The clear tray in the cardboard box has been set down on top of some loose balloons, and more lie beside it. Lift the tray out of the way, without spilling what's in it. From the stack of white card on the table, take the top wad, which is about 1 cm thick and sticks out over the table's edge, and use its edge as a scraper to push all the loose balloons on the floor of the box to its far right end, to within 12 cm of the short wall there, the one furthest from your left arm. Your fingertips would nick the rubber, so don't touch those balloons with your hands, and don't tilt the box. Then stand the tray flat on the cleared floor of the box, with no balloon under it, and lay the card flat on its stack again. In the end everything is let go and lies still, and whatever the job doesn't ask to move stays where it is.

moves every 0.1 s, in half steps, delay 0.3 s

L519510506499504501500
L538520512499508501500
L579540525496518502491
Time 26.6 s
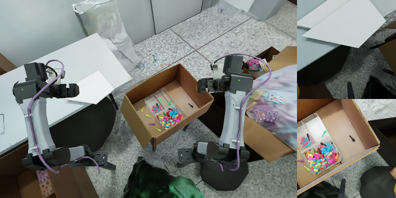C563 R572670350497588548600500506093 L397670347499586551600499504093

L610552536497522503491
L627556546499524504489
L629560553500522506493
L625562560500520506490
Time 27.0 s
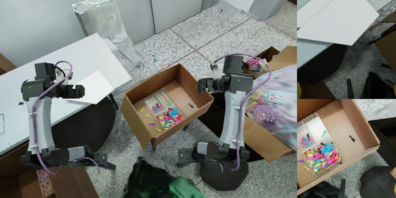C563 R572670350497588548600500506093 L406676349503588547600499494087

L627566562500520506493
L630566562502520504490
L633564561502520504493
L634566560503522503490
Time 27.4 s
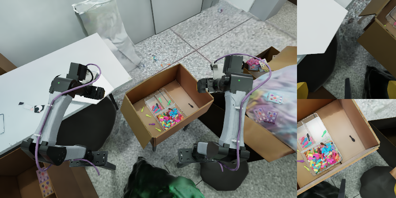C563 R572670350497588548600500506093 L427685353509590542597501476076

L635564561501522501493
L640552565504524501490
L646544568506526500493
L648546565504528498490
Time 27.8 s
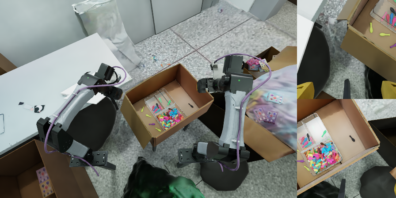C563 R572670350497588548600500506093 L451701361513593534591503459062

L645552556503530500493
L641562543500532500490
L639570527499534501493
L635580507496534502493
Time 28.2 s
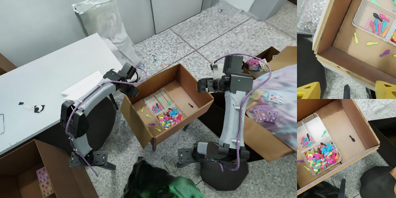C563 R572670350497588548600500506093 L474712369516594530584503446049

L631590494494536500500
L625600474493536502494
L621606463492536501500
L612600461493534499495
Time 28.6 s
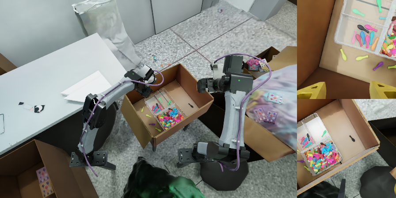C563 R572670350497588548600500506093 L495725374518595526574505433039

L604592461494530498500
L579564471496524496500
L558542480496518496500
L535518491497512495500
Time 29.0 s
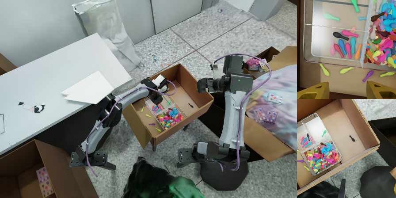C563 R572670350497588548600500506093 L512743369518596519562504422032

L521508494497506495500
L514506494497506497500
L512506492497504497500
L512506492497504497500
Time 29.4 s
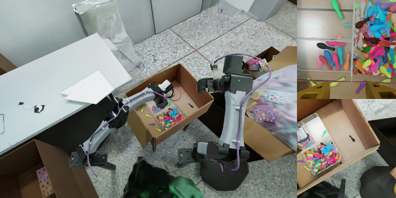C563 R572670350497588548600500506093 L519749366520596517556503417031

L512506492497504497500
L511506494
L510506495
L507506495
L503504497
hold
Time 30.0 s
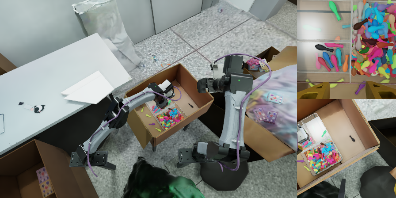C563 R572670350497588548600500506093 L520749366521596517556502417031

hold
hold
L499520501
L501538501
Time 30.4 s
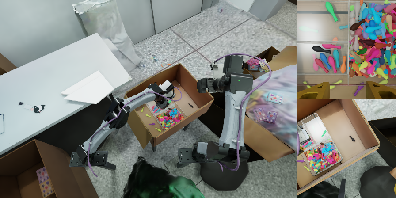C563 R572670350497588548600500506093 L521750365522596516554501416031

L504582501499502501500
L503622500
L500640494497504503494
L498638493497504503494
L501602496500502500494
L509570502
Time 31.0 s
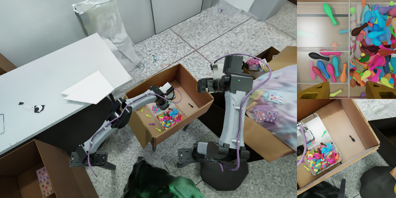C563 R572670350497588548600500506093 L522760366523596516554501416030

L506542502
L503530500
L498522496
L495518493
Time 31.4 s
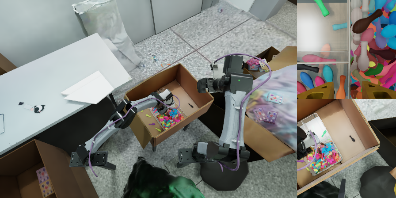C563 R572670350497588548600500506093 L522776366521597514553501415023

L491518492
L490518491
L490518491
L490520491
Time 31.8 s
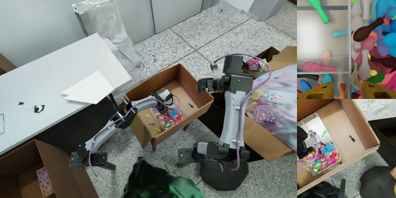C563 R572670350497588548600500506093 L523777367524596516553501415023

L490518491
L491514492
L496506496
hold
L501496501
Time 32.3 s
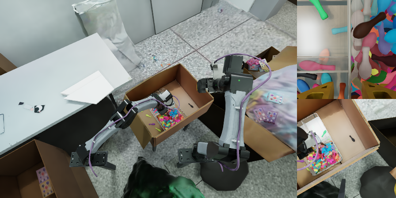C563 R572670350497588548600500506093 L522779366522596515553501415023

L501496501
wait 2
L501498501500500500477
L501498501500500500477
L501498501500500500493
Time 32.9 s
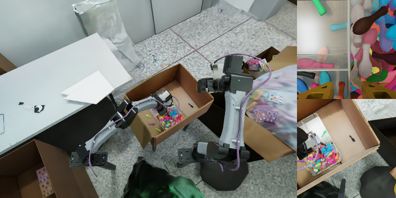C563 R572670350497588548600500506093 L522780365522596515553501415023

hold
hold
hold
L501490501
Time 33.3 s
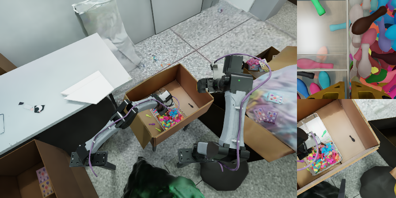C563 R572670350497588548600500506093 L522780365522596515553501415002

L501482501
L499460501
L499438501
L493400505
L488364508
L479324508
L480288517505498494499
L486266519511498488499
L480264517512498487499
L472274507511498488499
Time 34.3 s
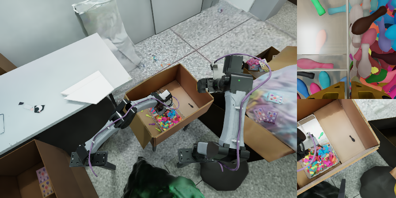C563 R572670350497588548600500506093 L518774362516598510552500415002

L464288498508500491499
L463294491507500493499
L463292491507500493499
L464298492506498490499
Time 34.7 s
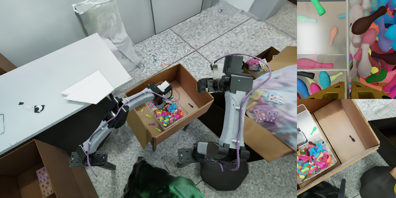C563 R572670350497588548600500506093 L516749363518598512553501415002

L463306491506498490499
L463338491506498490499
L465366488505500491499
L470400489504500493499
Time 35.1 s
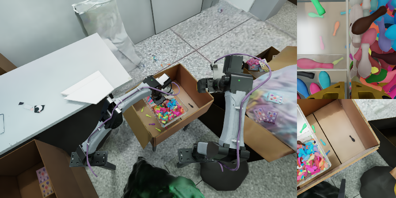C563 R572670350497588548600500506093 L513730361518598512553501415002

L478414494505500491499
L486420501506500490499
L490422502509500487499
L493424505509500487499
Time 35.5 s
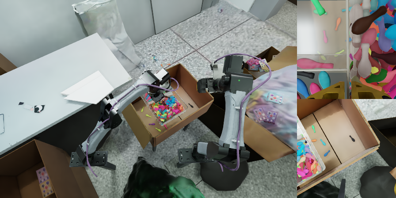C563 R572670350497588548600500506093 L510720360517598511553501415002

L493436505508498488499
L493436505508498488499
L495438503508500488499
L499448501508500491499
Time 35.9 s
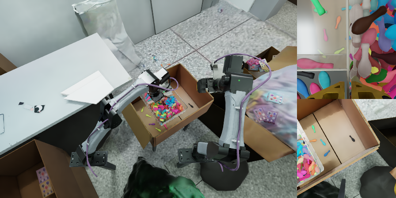C563 R572670350497588548600500506093 L510718360517598511553501415002

L503468500505500494499
L506494500
L504514498
L503518497
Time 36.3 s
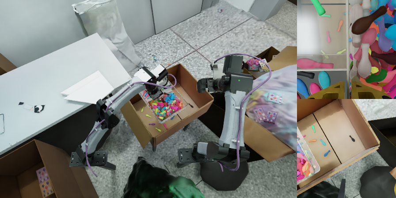C563 R572670350497588548600500506093 L508710360522597515553501415002

L503518500
L501518501
L501516501
L501516501
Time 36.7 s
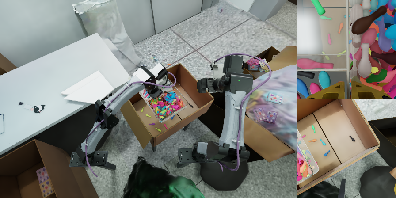C563 R572670350497588548600500506093 L508708360523596516553501415002

L501516501
L500516503
L500516503
L479512503499494501499
L456508504499488501499
L408490507500474500499
L372440520511460491499
L350404533520450483499
L345394539524446482499
R476508500504494496500 L345414536522446487499
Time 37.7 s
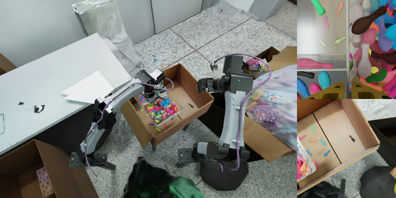C563 R572670350497588548600500506093 L499719357512599507558499418002

R453516499511488491500 L344442528517446493499
R406530497522476482500 L338460520513448498499
R378530499535470475500 L335462514511448499499
R361528505545468470500 L334456513513448501499
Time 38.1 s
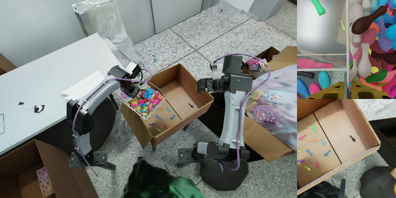C563 R571670351497588548600500507093 L476708361516598516575499434002

R364526518552472471500 L333454510514448502499
R367526529555478471500 L331460500513450503499
R367524532558480474500 L331466492510450504499
R363518534558480477500 L331472486509452505499
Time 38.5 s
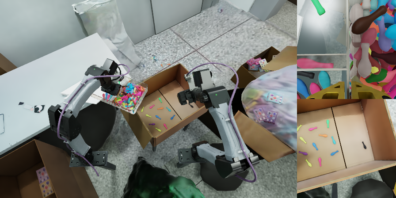C563 R549680346493585552594488533093 L450705363511598519590498457002

R359520535557480478500 L332474482506454505499
R352524534557478478500 L333480475506456505499
R349524529557472478500 L332482469505458507499
R346520526557468478500 L339486459503458505499
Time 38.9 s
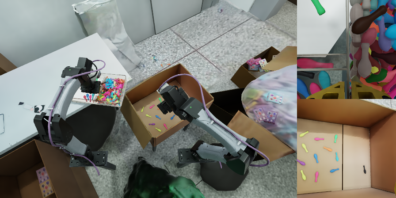C563 R524689345490575566578465551093 L423702365505597524599498485002

R341518525555466477500 L346484454503460505499
R337518521555464477500 L355484444503460505499
R335520517554462476500 L363486437503462505499
R334516513552460477500 L371488426502462504499
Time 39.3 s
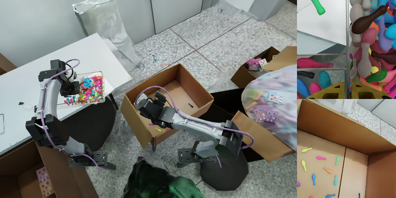C563 R500699346485562577561444556093 L394701362497597525599499514002

R329510512554458478500 L376490420502462504499
R321498512554456481500 L382492406502460504499
R315492510553456483500 L389494399503460503499
R319496511551456484500 L396496389503460503499
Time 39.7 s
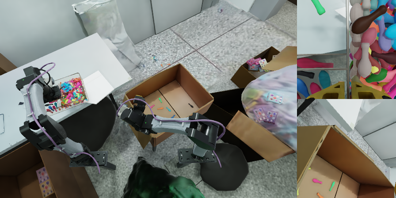C563 R472713347474548584531422555093 L366701352489597523591500543002

R322506511548454482500 L401496383504462504499
R337530521543456482500 L404496380503462505499
R347548530540456482500 L405496381503464505499
R372562542536462484500 L413496393505468507499
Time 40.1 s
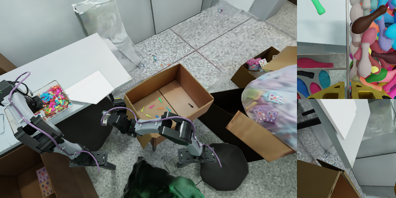C563 R449719348462537585510411544093 L348702337484597518578501563002

R390568549532464485500 L417498407503472505499
R424548550524474492500 L433498440503480505499
R446526546518482497500 L445494465505488507499
R468498527513488503500 L465488488505496507499
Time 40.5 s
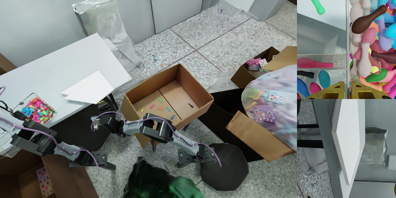C563 R424733351446528579488404526093 L331703312480597513557501582002

R475482513510492506500 L477484501506502508499
R483484507507494507500 L483484507505504507499
R486486506506496508500 L485486505505504507499
R488488508505498510500 L486486504503502508499
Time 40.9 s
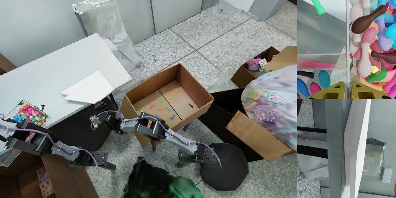C563 R418741357442527577481404519093 L325705305480597510550501587002

R488488508503498508500 L486486504503502508499
R491492508503498505500 L486488504502502507499
R498500506 L489488504
R500504506 L492492501
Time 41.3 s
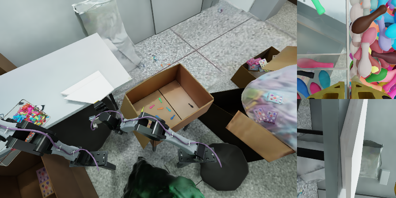C563 R416739357440525576481403517093 L324704306479597512551501586002

R503506505
R503504503
hold
hold
